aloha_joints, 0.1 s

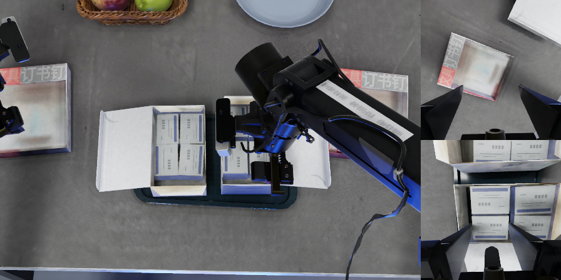R joints 34 107 80 -57 -5 -57, 296 -90 62, -1 13 -99, 100 0 -1, 56. L joints 4 104 87 -68 8 67, 355 300 116, 6 -16 -99, -89 -45 1, 87. Camera 2 -6 858, 37 0 -93, 1 -100 0
[0.074, 1.818, 1.522, -1.190, 0.146, 1.164, 0.99, 0.589, 1.866, 1.394, -0.993, -0.096, -0.992, 0.64]

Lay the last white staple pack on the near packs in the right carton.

[0.074, 1.818, 1.522, -1.190, 0.146, 1.164, 1.00, 0.595, 1.854, 1.442, -1.062, -0.097, -0.986, 0.71]
